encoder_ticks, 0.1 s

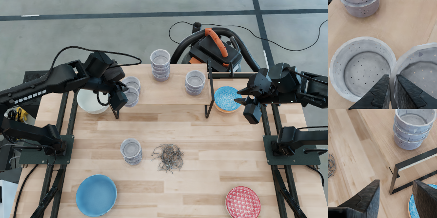R joints -22 50 63 -56 3 1, 105 -239 289, 32 66 -67, 90 -43 1, 27. L joints 31 71 63 -41 3 3, 171 163 242, 30 -58 -76, -89 -46 0, 6. Camera -298 4 1022, 44 2 -90, 0 -100 -2
1797,2611,2766,1406,2083,2056,27,2402,2851,2770,1579,2079,2082,6

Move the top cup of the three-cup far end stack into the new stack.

1797,2611,2766,1406,2083,2056,27,2302,2804,2697,1605,2086,2092,0
